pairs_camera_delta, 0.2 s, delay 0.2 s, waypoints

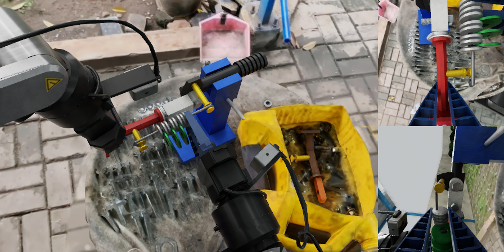R -1 -7 740, -44 -84 32, -4 38 92, 27. L -121 14 748, 28 30 91, 48 78 -41, 16. Camera 849, 7 -50 -87

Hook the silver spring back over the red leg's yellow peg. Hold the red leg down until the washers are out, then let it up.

R: position x=-1 y=+2 z=+3 rotation rx=+2.7 ry=+3.9 rz=-2.3 grip=-10 | L: position x=-1 y=+0 z=+0 rotation rx=+0.1 ry=+0.1 rz=+0.1 grip=-16
